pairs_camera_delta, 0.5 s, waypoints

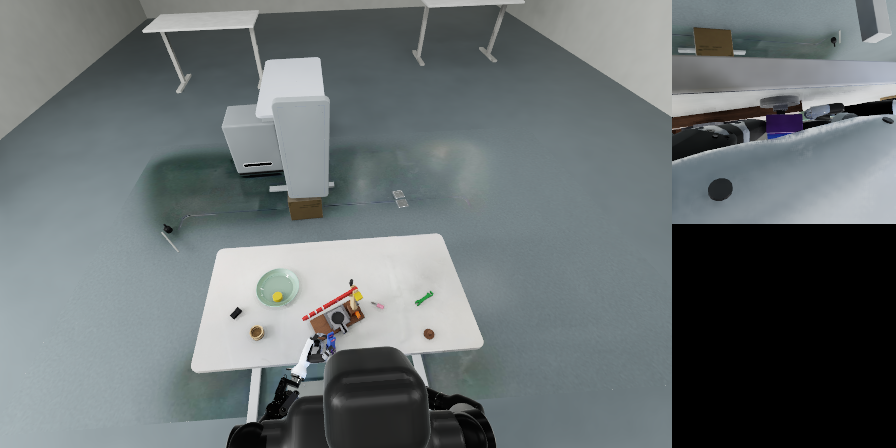R 6 534 1134, -48 -24 84, -86 30 -41, 22, tips -26 117 185, -32 165 206, -38 125 157, -59 130 148, -79 136 140. L -25 462 1125, 93 -37 0, -28 -70 66, 26, tips 10 116 196, 12 176 203, 23 127 151, 45 133 146, 66 138 140. Camera 1238, -2 -65 -76

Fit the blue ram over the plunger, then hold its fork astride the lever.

R: position x=-4 y=+0 z=+3 rotation rx=-0.1 ry=+0.0 rz=-0.2 grip=-22 thumb thumb_x=+0 thumb_y=-1 thumb_z=+0 index index_x=+0 index_y=+0 index_z=+0 little little_x=+0 little_y=+0 little_z=+0 | L: position x=+0 y=+0 z=+0 rotation rx=-0.2 ry=-0.4 rz=-0.1 grip=-26 thumb thumb_x=+0 thumb_y=-1 thumb_z=+0 index index_x=+0 index_y=+0 index_z=+0
